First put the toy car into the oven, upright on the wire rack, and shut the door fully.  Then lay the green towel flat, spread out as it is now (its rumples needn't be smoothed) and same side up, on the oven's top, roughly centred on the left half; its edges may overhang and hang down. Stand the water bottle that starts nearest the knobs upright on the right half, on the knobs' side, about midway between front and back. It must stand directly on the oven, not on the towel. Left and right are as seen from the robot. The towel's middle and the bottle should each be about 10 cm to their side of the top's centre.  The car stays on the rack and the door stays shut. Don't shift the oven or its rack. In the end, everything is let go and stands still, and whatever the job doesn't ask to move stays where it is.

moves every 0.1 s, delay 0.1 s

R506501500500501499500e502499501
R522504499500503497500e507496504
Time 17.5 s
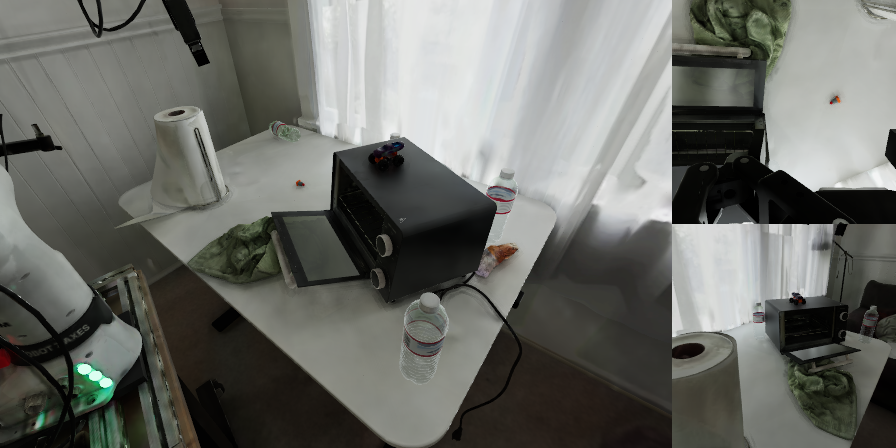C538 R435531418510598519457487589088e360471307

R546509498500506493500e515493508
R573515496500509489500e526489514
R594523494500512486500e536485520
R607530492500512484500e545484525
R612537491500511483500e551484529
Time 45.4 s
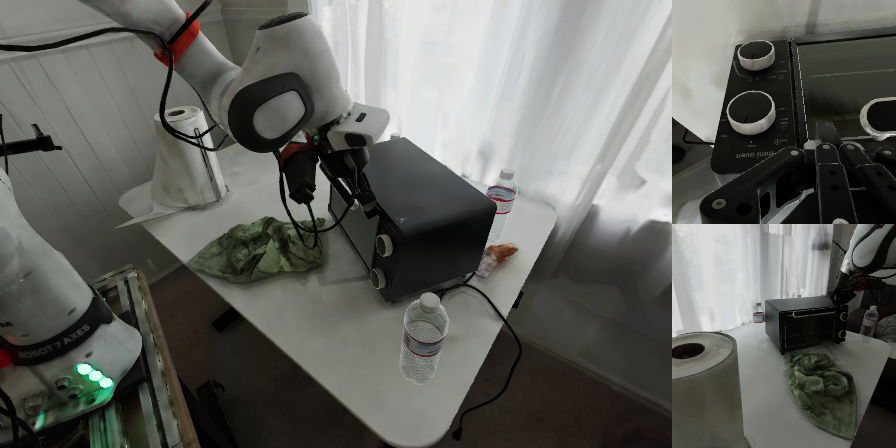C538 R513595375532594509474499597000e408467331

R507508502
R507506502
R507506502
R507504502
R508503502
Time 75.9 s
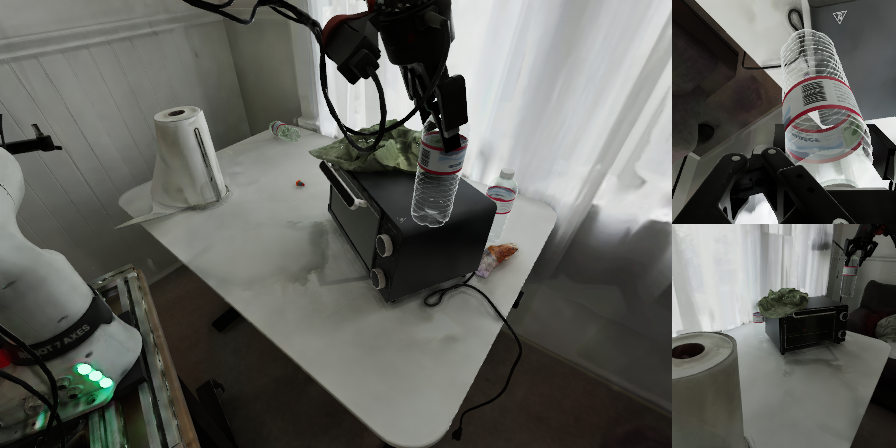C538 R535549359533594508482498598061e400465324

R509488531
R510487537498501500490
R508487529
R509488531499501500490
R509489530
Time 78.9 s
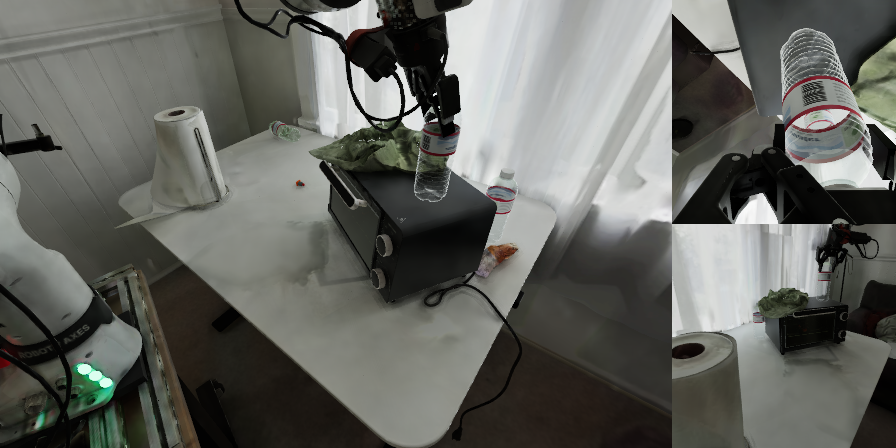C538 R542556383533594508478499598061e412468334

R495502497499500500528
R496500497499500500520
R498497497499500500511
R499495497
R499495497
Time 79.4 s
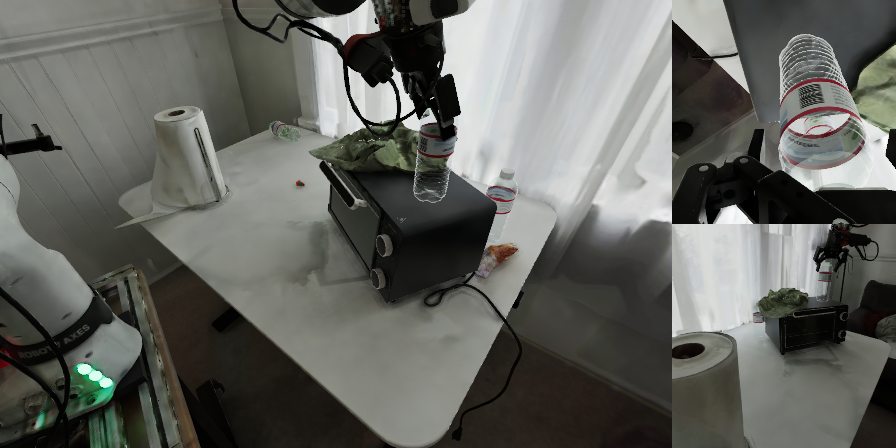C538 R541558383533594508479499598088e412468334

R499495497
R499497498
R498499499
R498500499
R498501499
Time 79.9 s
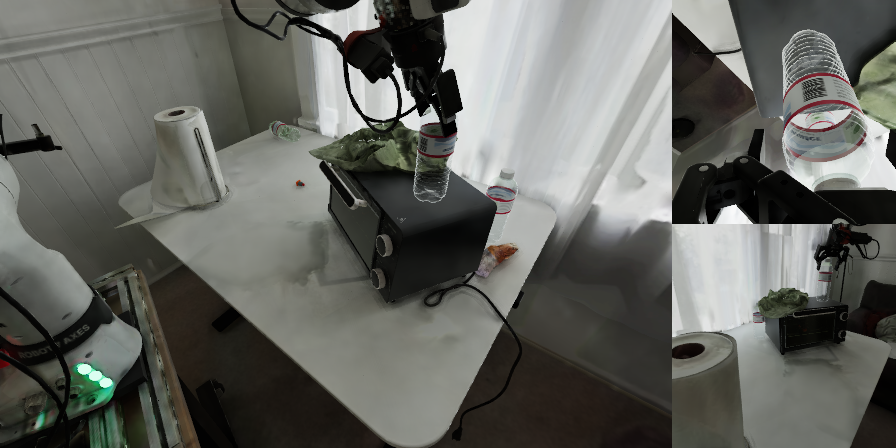C538 R541556382534594508479500598088e411468334

R498501499
R491479498
R484458497
R479438496
R476426496
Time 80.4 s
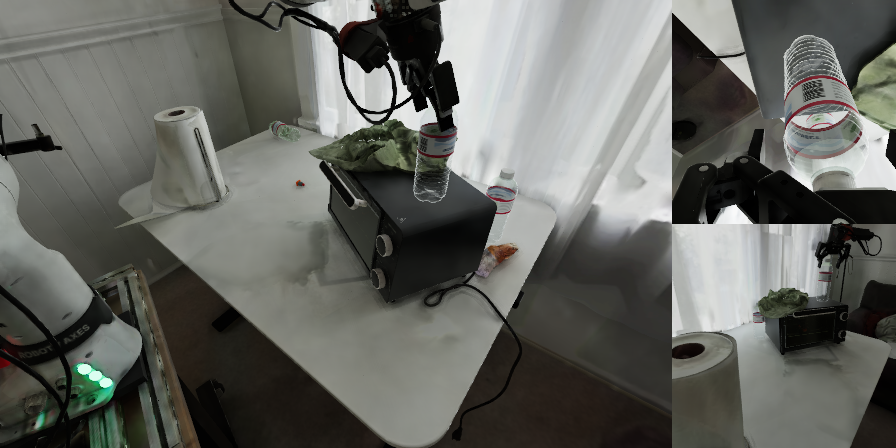C538 R538549381532594507479500598088e408467331

R475424495
R475426496
R484450499
R493473503
R500492505
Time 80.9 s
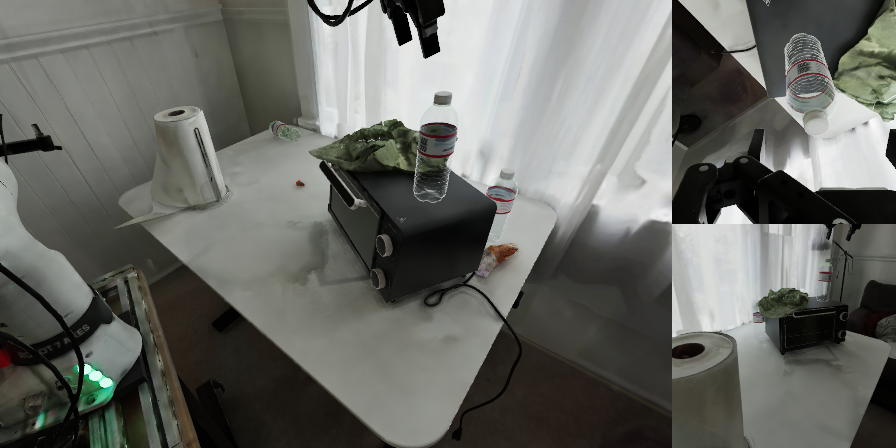C538 R528524378533594508479499598088e398464324

R504501506
R505502507
R506502507
R506501506
R506500504
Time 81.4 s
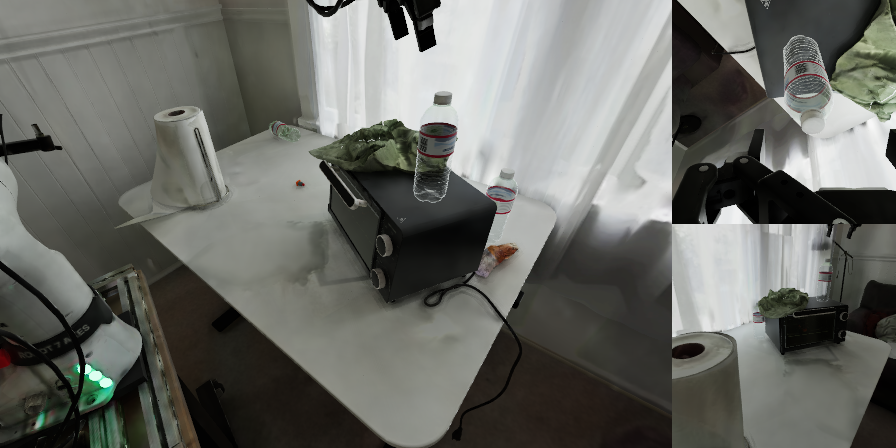C538 R528525379532594508479499598088e397464324

R505499502
R504498500
R502498498
R500499498
hold
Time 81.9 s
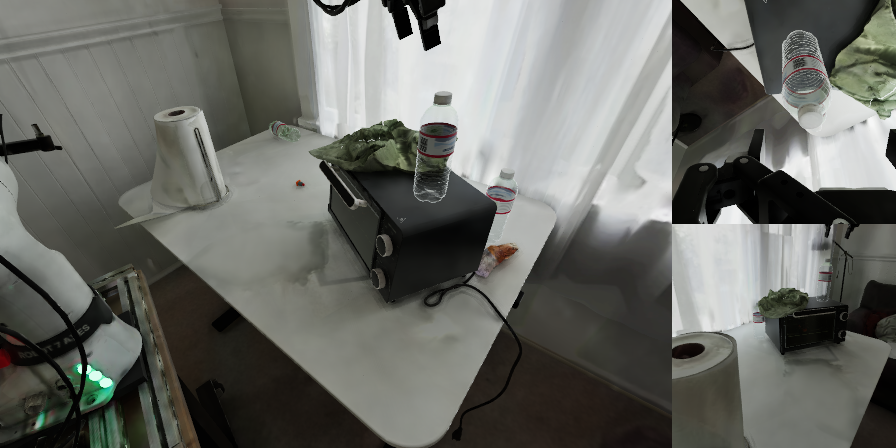C538 R530525380533594507479500598088e399465325

hold
hold
hold
hold
hold
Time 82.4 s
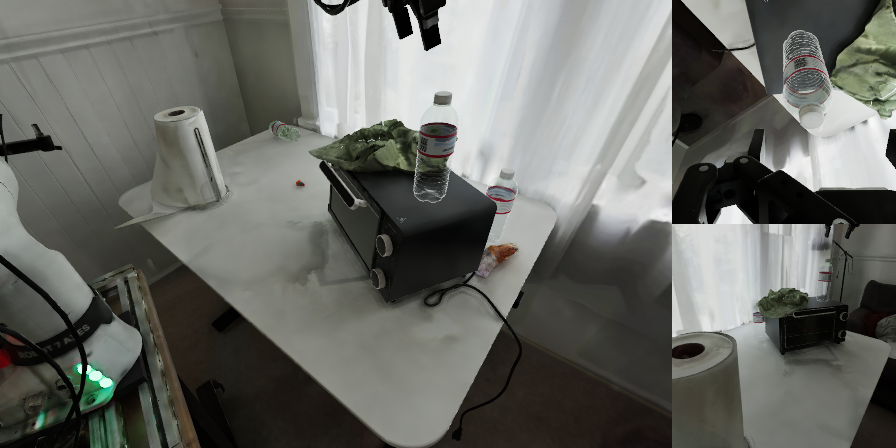C538 R530525380533594507479500598088e399465325

hold
hold
hold
hold
hold
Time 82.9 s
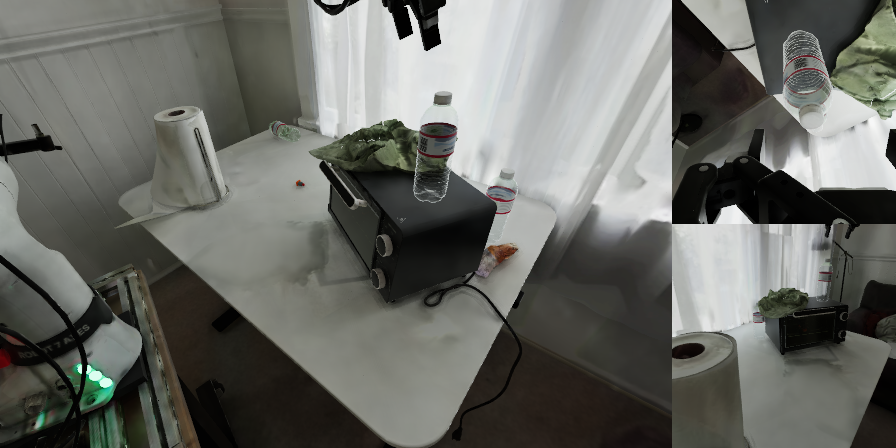C538 R530525380533594507479500598088e399465325

hold
hold
hold
hold
hold
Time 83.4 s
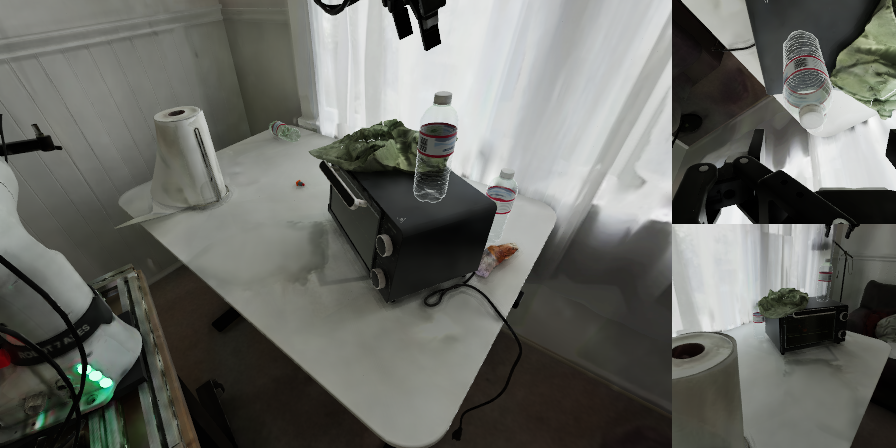C538 R530525380533594507479500598088e399465325

done
